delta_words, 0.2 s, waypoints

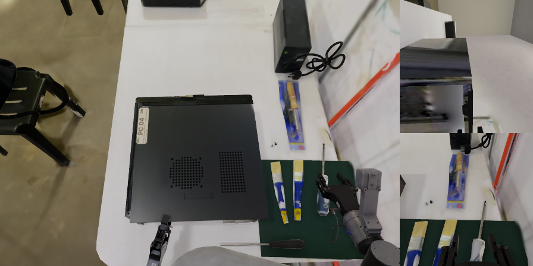R 372 737 209, 1 55 84, 100 0 -1, 47. L -80 659 80, 24 1 97, 0 -100 1, 24. Camera 831, 0 90 43, 100 0 0

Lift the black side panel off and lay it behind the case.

R right 0 tipaway 0 close 1 L right 6 up 1 away 3 tipaway 0 close 3
